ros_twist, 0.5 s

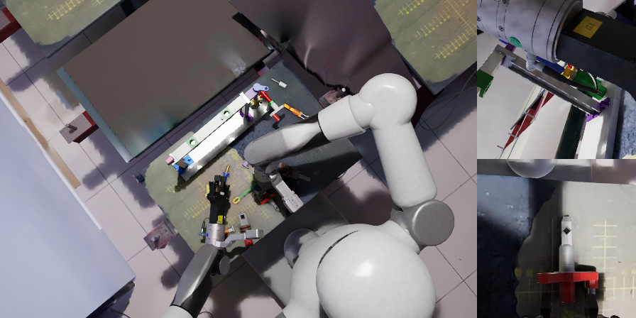R 273 -1 4, -35 18 -92, 1 98 19, 29. L 391 88 58, 72 -69 -7, -41 -33 -85, 23. Camera 329 67 1302, 6 -5 -100, -63 -77 0

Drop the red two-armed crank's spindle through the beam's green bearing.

right_twist: {linear: {x: -0.008, y: 0.004, z: -0.021}, angular: {x: 0.00, y: 0.00, z: 0.00}}
right_gripper: {position: 0.027}
left_twist: {linear: {x: 0.000, y: 0.000, z: 0.000}, angular: {x: 0.00, y: 0.00, z: 0.00}}
left_gripper: {position: 0.023}
